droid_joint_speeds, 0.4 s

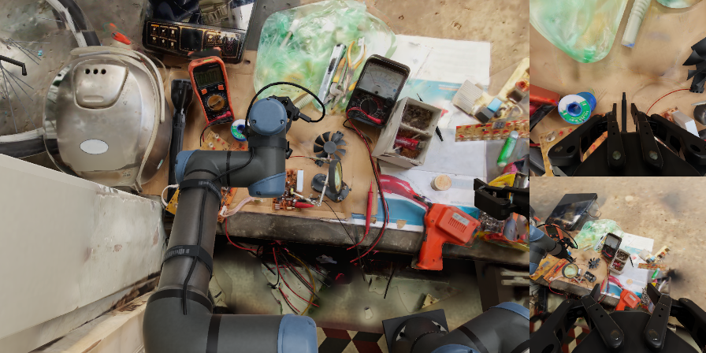R joints -73 -53 -112 -77 81 15, 370 -338 430, 49 -1 -87, -1 -100 1, 88. L joints -101 -121 -100 -49 90 28, 577 22 20, 0 0 -100, -64 -77 0, 30. Camera 352 70 1115, 14 -3 -99, -18 -98 0

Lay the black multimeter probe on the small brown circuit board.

[0.00, 0.00, 0.00, 0.00, 0.00, 0.00, 0.01, 0.00, -0.01, 0.00, 0.02, 0.00, 0.00, 0.65]
